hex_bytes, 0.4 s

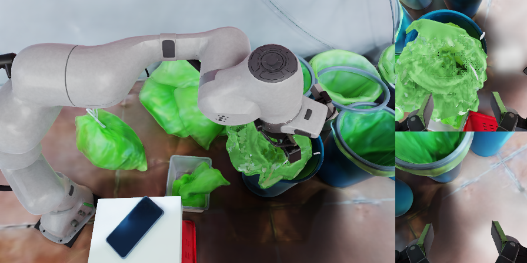R 572 683 151, 20 89 41, 90 0 -44, 88. L 217 608 310, 32 94 11, 33 0 -94, 87. Camera 1065, 0 87 49, 100 0 0

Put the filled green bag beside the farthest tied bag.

80080080080080080000082282880E7F27EF81A016
